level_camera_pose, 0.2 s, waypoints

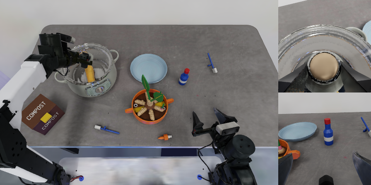R 256 609 240, -25 21 95, 97 12 23, 88. L -241 558 481, 29 66 70, 93 -1 -37, 45. Camera 739, 0 88 47, 100 0 0
R564652310475521595597512523088 L440639370529566570593499463045

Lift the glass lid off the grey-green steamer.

L439635370529566570593499463000
